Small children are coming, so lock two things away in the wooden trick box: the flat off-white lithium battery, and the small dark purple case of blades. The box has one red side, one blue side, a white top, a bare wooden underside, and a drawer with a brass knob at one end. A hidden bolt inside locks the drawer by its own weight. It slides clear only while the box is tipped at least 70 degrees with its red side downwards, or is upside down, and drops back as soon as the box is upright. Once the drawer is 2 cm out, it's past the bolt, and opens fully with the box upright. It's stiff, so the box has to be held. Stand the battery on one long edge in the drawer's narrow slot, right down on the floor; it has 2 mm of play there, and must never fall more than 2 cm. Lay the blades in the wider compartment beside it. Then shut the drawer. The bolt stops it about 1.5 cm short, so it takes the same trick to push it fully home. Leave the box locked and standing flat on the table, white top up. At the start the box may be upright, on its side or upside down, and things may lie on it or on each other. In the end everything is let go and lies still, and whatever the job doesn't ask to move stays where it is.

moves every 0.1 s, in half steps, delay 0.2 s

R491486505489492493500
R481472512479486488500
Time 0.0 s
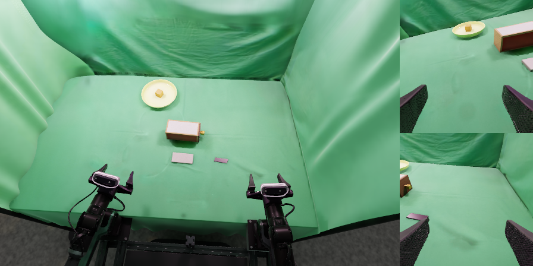C562 R565720322501533594600494501100 L426724331515533593596518478100

R465454527468474481500
R456444538460466474500
R444444555460458474500
R439446564462452474500
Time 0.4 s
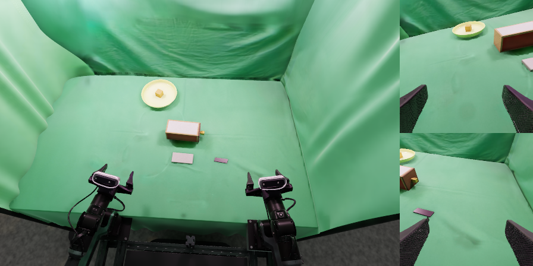C562 R559712326492551586598487518100 L426724331515533593596518478100

R430460580466446479500
R421468589467440485500
R414486598469438489500
R411498604471436491500
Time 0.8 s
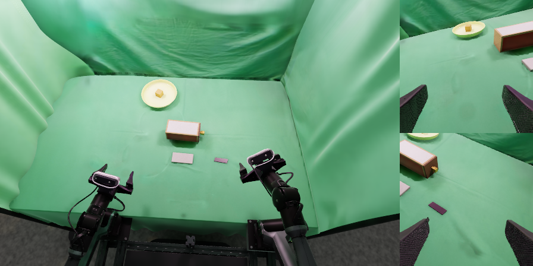C562 R550706337478567571588481545100 L426724331515533593596518478100

R407516607476436496500
R403528607480434500500
R402542603485434505500
R402550599489436509500
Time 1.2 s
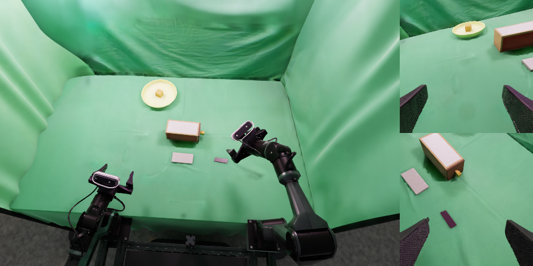C562 R537709355461579548566488574100 L426724331515533593596518478100

R405562589493438513500
R405570583494440518500
R413572570498446520500
R420570558500452520500
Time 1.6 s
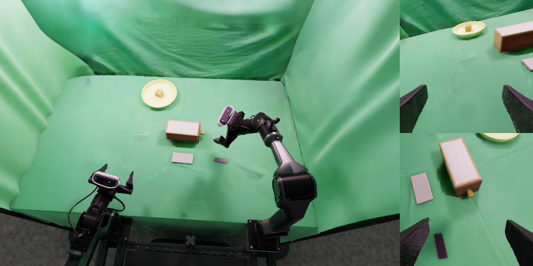C562 R521722374442578525535497593100 L426724331515533593596518478100

R436558542502462518500
R449544529502470516500
R464526517503478512500
R473514509501484510500
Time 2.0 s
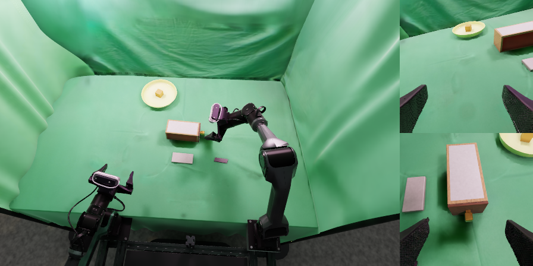C562 R512733382433573513517499599100 L426724331515533593596518478100

R482504502501490508500
R488496499499494506500
R492494495500496504500
R492492495
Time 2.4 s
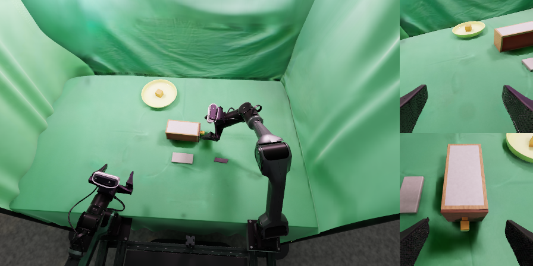C562 R510735383430571510513498599100 L426724331515533593596518478100

R492494495
R492494495
R494494495
R496496498
hold
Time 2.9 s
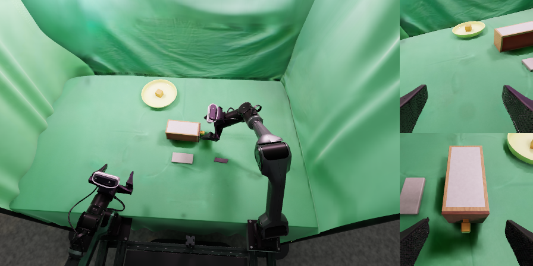C562 R510735382430570509512499599100 L426724331515533593596518478100

hold
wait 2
R484512502500500502500
R466524503502500504500
R453536505
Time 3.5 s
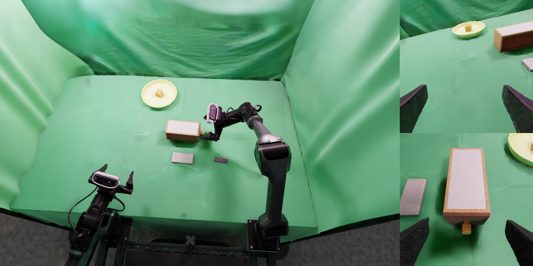C562 R508735382429570508511499599100 L426724331515533593596518478100

R453540509
R461538510
R471530511
R483518512
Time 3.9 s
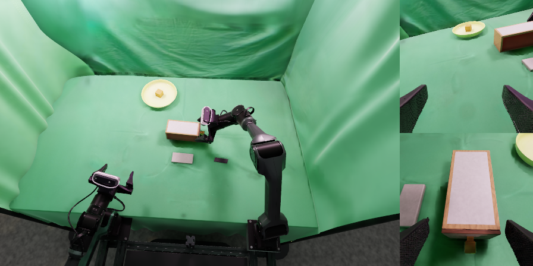C562 R500741382427568507510500600100 L426724331515533593596518478100

R487514513
R489514513
R489514511
R489516509
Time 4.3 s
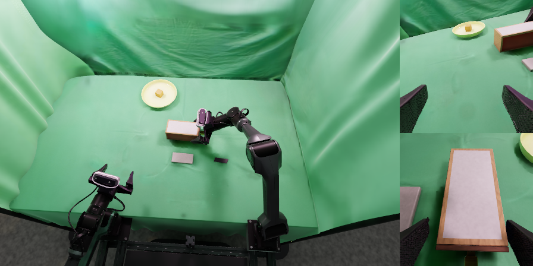C562 R498743382427568508510500600100 L426724331515533593596518478100

R489514509
R489514511
R491512511
R497508510
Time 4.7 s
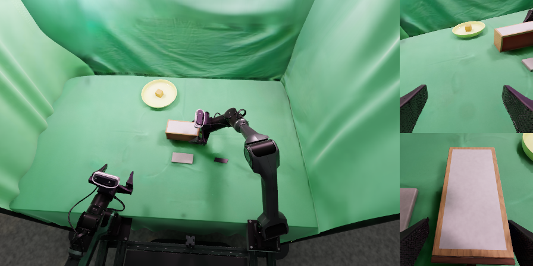C562 R495745382427568508510500600100 L426724331515533593596518478100

R501506508
R503502508
R503502508
R503502508
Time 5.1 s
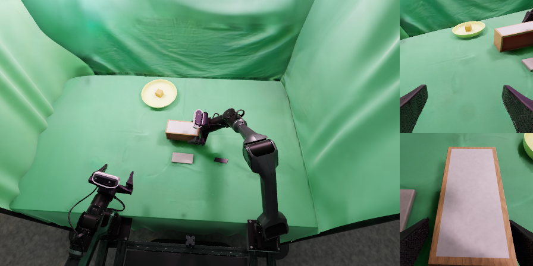C562 R495746383428568508510499599100 L426724331515533593596518478100

R503502508
R503502506
R502502504
hold
hold
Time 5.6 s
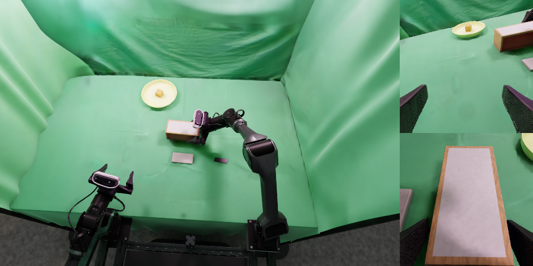C562 R495746383428569509511498599100 L426724331515533593596518478100

hold
hold
R500500500500498502460 L501480506493496489500
R500500500500500500460 L505458511486492479500
R500500500500498500460 L510428525478488462500
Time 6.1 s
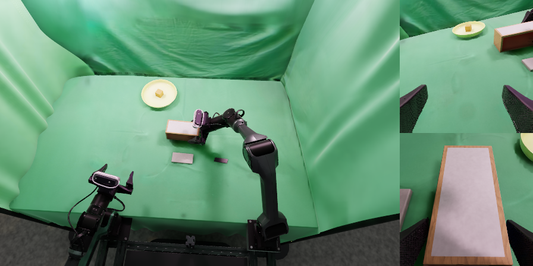C562 R495746384428569509511498599086 L426725331515534593596517478100

R500498498500498500460 L515408536471482449500
R500480498500500500460 L519404552467478445500
R500464498500500500460 L524408563467476445500
R490444503506502501490 L529414573469472445500
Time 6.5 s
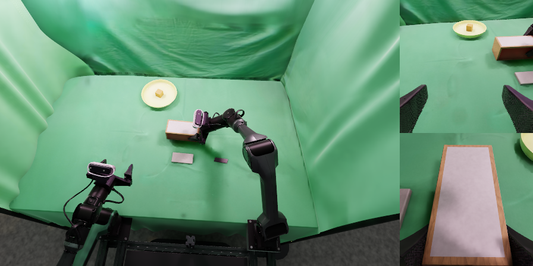C562 R495746384428569509511498599072 L427712336515544588599494486100

R479426510512504499490 L532418580469468445500
R451420523530514497490 L537428594471464449500
R428424537545522494490 L540438604471462451500
R419428542555530493490 L549458611470462453500
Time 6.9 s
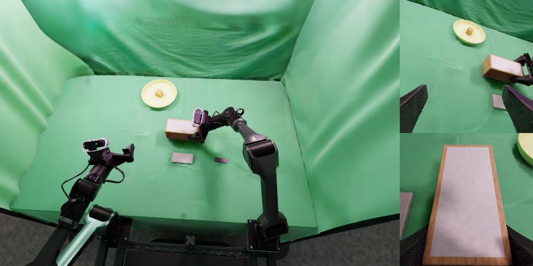C562 R492741384430570513513495599072 L431699349516555582593463507100

R422430541557536495490 L553472618470460455500
R434422534557538497490 L559490620472458455500
R445410529558540500490 L560502622472456457500
R460402520556538499490 L559514612475458463500
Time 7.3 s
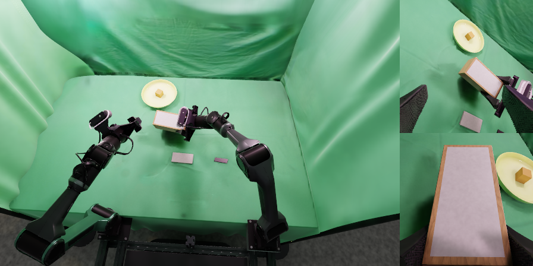C562 R478735389438566543527466590072 L438695369513566574576446535100

R471400513552536499490 L558518602479462468500
R485408507544530500490 L547522579484470476500
R496416504536526502490 L538520562490476481500
R502430504526520505490 L526512541493482487500
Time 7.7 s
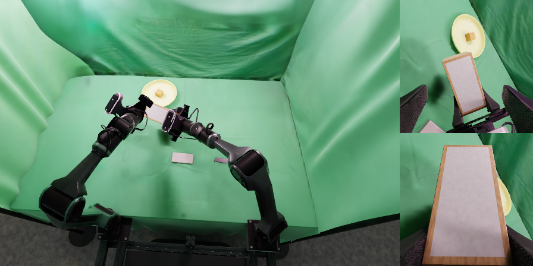C562 R470725390450551569540442571072 L448700387510574567553439559100

R505440507520514504490 L517506528497488492500
R507450507514508503490 L511500515498494498500
R507456507512506505490 L507496509
R507460507510504505490 L506496505
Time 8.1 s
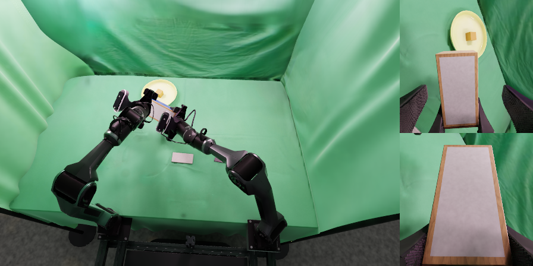C562 R470722390453547575543438565072 L450702391509575565546439564100

R505460507510504505490 L504496502
R505458507510504503490 L504496502
R505458507510504503490 L504496502
R506464505508504503490 L504496502
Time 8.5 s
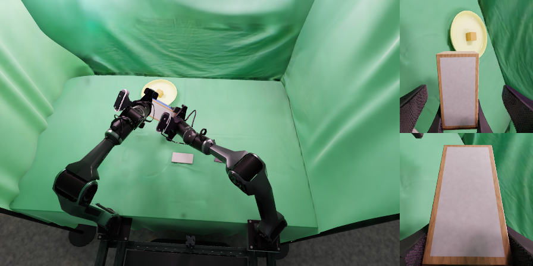C562 R470721390454546576544438565072 L450702392508575565546439565100

R502476504506502503490 L502496502
R500488502
hold
hold
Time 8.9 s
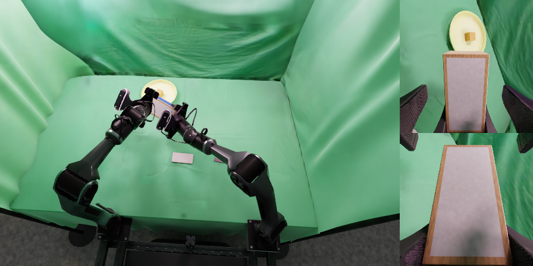C562 R471717391455543578546436562072 L450701392508575566546439564100

hold
L503514514
L505528527
L508540539
L508538541
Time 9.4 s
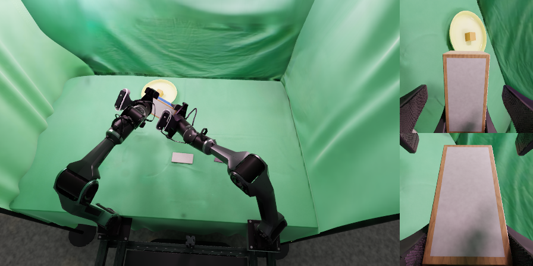C562 R470717390454543578545436562072 L451703393508576565547440565100

L506530539
L505522535
L504510524
L502506520
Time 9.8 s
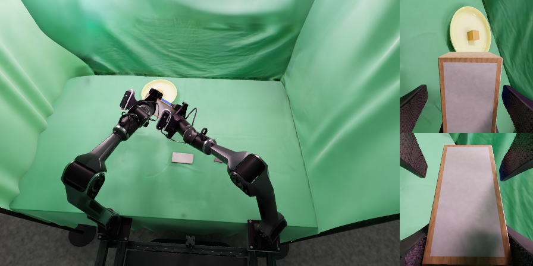C562 R470717391454543578545436562072 L452711398508577564547441565100

L502506518
L502506520
L500508520
L500506518502502498500
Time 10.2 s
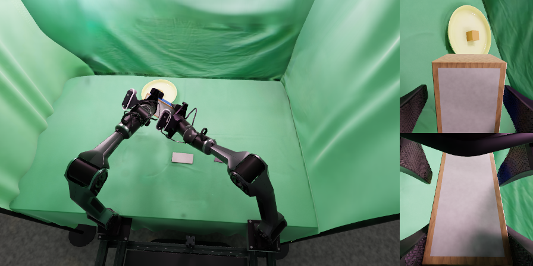C562 R470717391454543578545436562072 L453713400508576564547441565100

L500506518
L500504516
L501500510
L501498506
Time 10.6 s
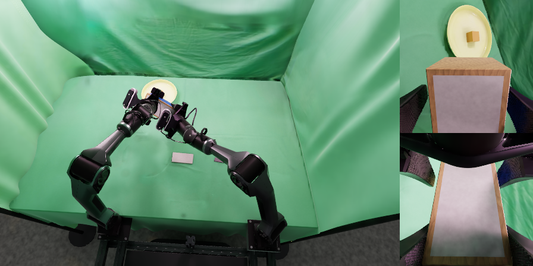C562 R470717391454543578545436562072 L453715403507576564548441565100

L502494504
L502494504
L502494504
L502496504
L502496502
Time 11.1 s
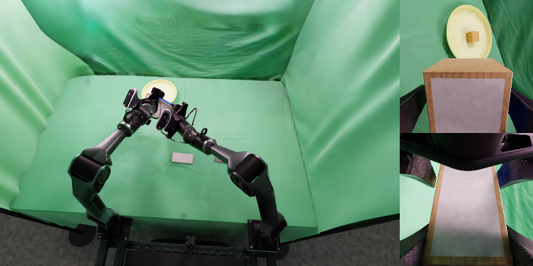C562 R470717391454543578545436562072 L453715403508576564548440565100

hold
hold
hold
hold
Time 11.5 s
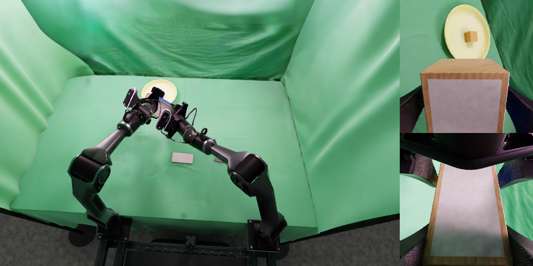C562 R470717391454543578545436562072 L453715403509576565547440564100

L500500500500500500460
L500500500500500500460
L500500500500500500460
L500500500500500500460
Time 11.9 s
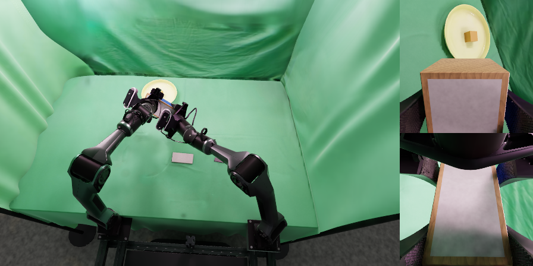C562 R470717390454543578545436562072 L453715404509576565547440564072

L500500500500500500460
L500500500500498500460
hold
hold
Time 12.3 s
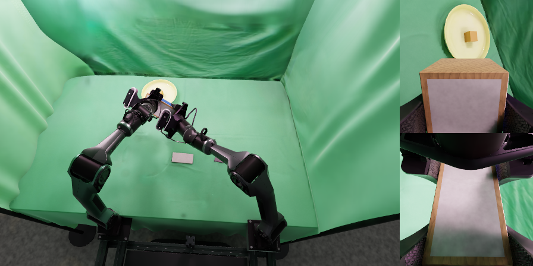C562 R470717391454543578545436562072 L453715404509576565547440564072

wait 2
R500502500500500500529
R500502500500500500529
R500502500500500500524
R502514498496500498505 L498494500
R500522496 L500490500
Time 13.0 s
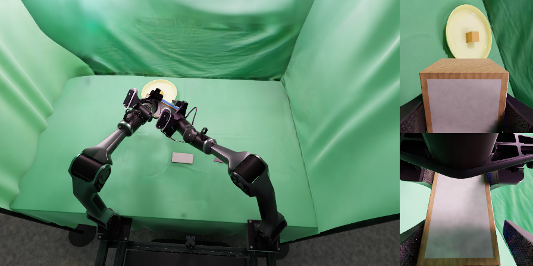C562 R470714391454540579547435560098 L453716404507577564547441566072

R500520496 L500492500
R500518496 L502492500
R510508479 L500492500
R520498462 L500492500
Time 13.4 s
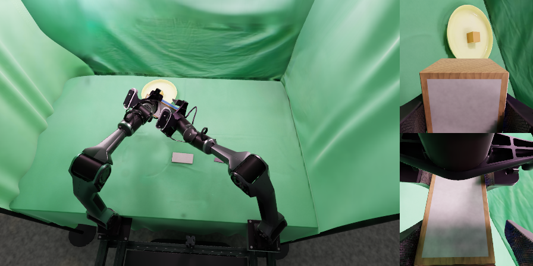C562 R470714391455541579546435560099 L453716404507577564547441566072

R534478443496498504500 L500494500
R539456433497498506500 L502494500
R538438441490498519500 L510484499511506489490
R533432453481498530500 L518474498520510480490
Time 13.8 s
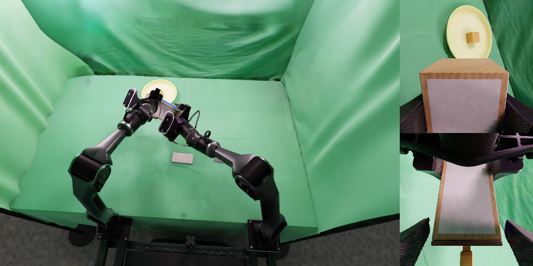C562 R475713384454544577546437563099 L453715404508576564547440565072

R528428461468496543500 L529452491534516465490
R532426465459494548500 L531438487543518454490
R536428459453494548500 L528424477549518449490
R539428452451494547500 L523414472551516447490
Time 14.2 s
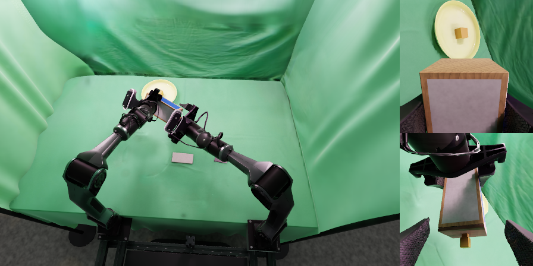C562 R480700377444543571555456571099 L456710402522564574542426552072

R539436446452494540500 L511412465551512449490
R540440444457494532500 L502412460549510451490
R533454449463494525500 L494424463540506458490
R528464457472494517500 L489436469533504467490
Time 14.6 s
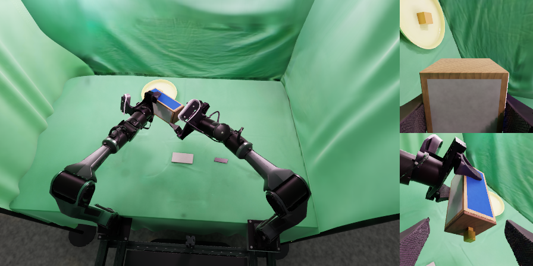C562 R487687368431545557561494579099 L458696396544530585520405523072

R521476470481496510500 L492456479522502476490
R514482479487498507500 L493470487516500481490
R509490489494498503500 L494482495507498487490
R506492497 L494490499503498490490
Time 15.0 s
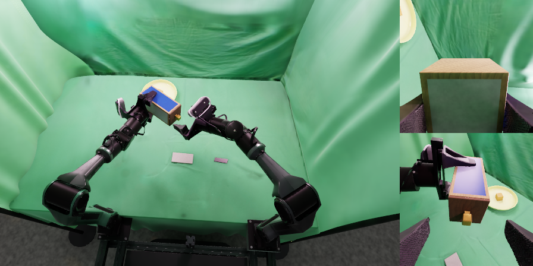C562 R489683364427546551560506580099 L457690392548515587511401511072

R504494498 L496494500503498494490
R502492500 L498496502
R502492500 L498496502
R502492500 L498494502
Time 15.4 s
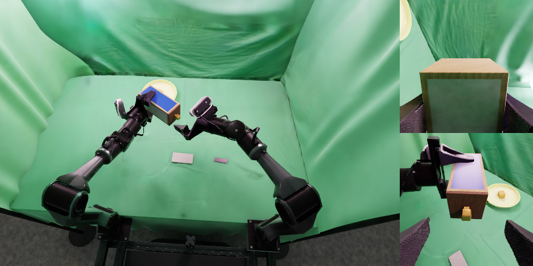C562 R490683363427547550560508580099 L457689392547514587509401511072

R502494500 L498496502
R502494498
R500496498
hold
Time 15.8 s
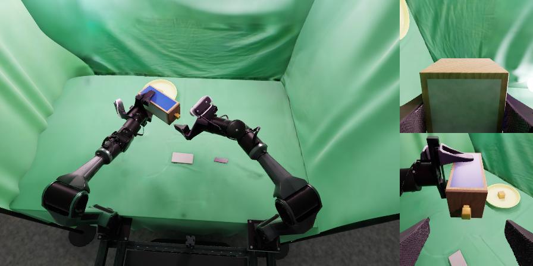C562 R490683363427546550559507580099 L457688392547512587507401509072

hold
hold
R489508507500502500460
R479516512498504500460
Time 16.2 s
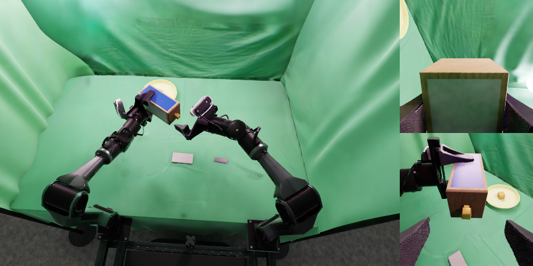C562 R490682363427546550559507580099 L456688392547511587507401509072

R470522519498504500460
R466528523498504500474
R470530523498504498487
R474526522
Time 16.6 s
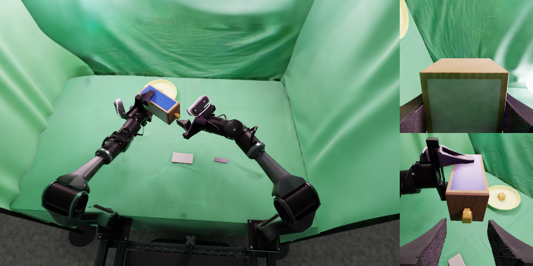C562 R486684365427546551560507580042 L456688392547511587507401509072

R480518516
R485514515
R485514513
R483516514
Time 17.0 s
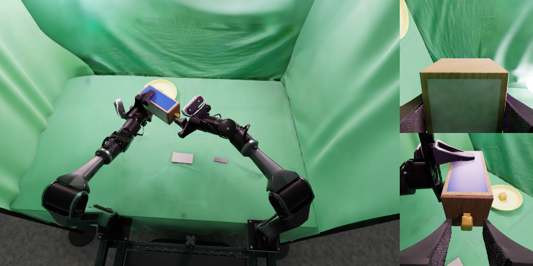C562 R484686367428547551560507579041 L456688392547511587507401509072

R483518514
R483516514
R487514511
R491510507
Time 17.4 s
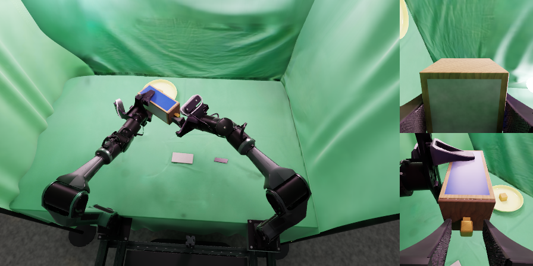C562 R482688369428547551560507579041 L456688392547511587507401509072

R493508505
R493508505
R495508506
R498508504
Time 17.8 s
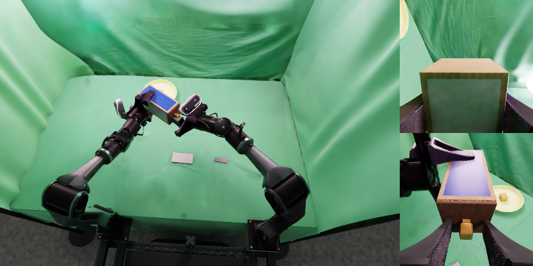C562 R481688369428547551561507579041 L456688392547511587507401509072

R498506502
hold
hold
hold
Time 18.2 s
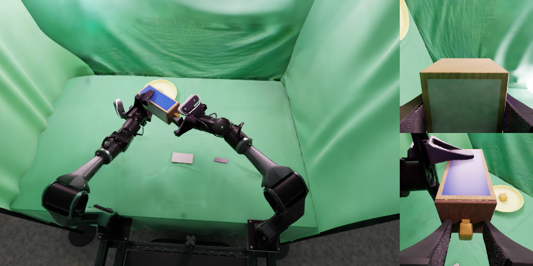C562 R481689370428547552561507579041 L456688392547511588507401509072

hold
R500502500500500500460
R500502500498500500460
R500502500500500500475
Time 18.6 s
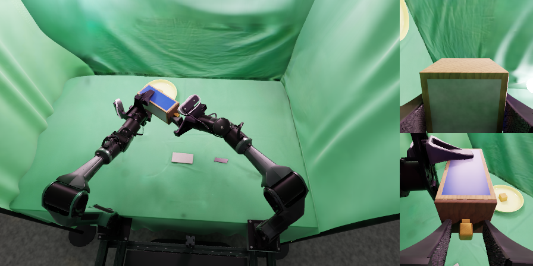C562 R481689370428547551561507579026 L456688392547512588507401509072

R502500500500500500485
R502500500500500500485
R502500500500500500485
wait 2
R515502489
R528502477
R546502460
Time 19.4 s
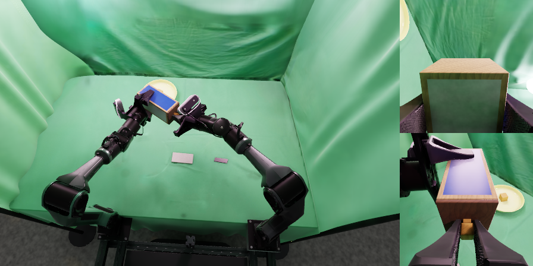C562 R481689369428547551561507579016 L456689392547512588507401510072

R559500450 L496498502
R568498444 L492498503
R566498446 L492498503
R548498460 L492498503
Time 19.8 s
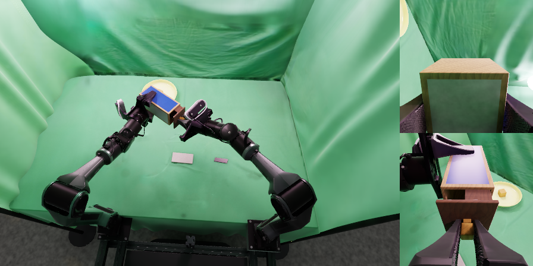C562 R490689362428547552562508578016 L458689391548512587507401509072

R542498466 L494498503
R537498467 L494498503
R537498467 L496498502
R533498471 L496500502
